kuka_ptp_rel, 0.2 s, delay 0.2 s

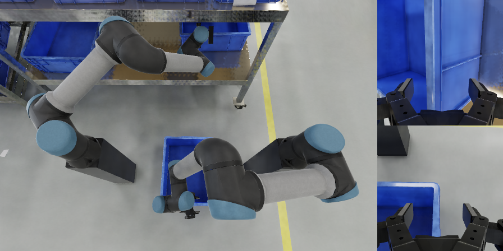R joints -82 -19 87 -119 -84 187, -222 -43 -494, -1 -65 -76, -100 1 0, 62. L joints -232 -22 61 -160 -55 46, 766 -50 -226, 71 2 -70, -70 -2 -71, 68. Camera -225 9 685, 38 0 -92, 0 -100 0

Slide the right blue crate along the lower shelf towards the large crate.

R: GRIP(61.3)
L: PTP_REL {A1 0.10, A2 0.24, A3 -0.38, A4 0.07, A5 -0.11, A6 0.18}
L: GRIP(23.7)
